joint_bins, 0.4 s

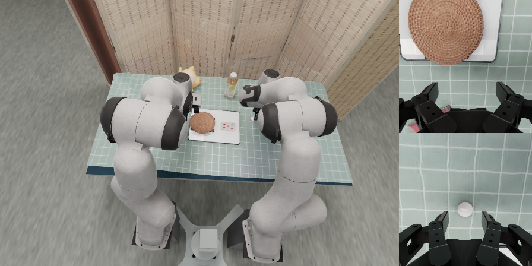R joints 14 29 -11 -117 9 145 38, 595 -218 57, 0 -1 -100, -100 -6 0, 50. L joints -32 9 23 -140 -7 148 38, 480 175 104, 0 0 -100, -100 -5 0, 85. Camera -173 49 1139, 49 3 -87, 10 -99 2

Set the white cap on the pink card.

128 128 128 128 128 128 128 149 128 125 129 128 131 125 126 254
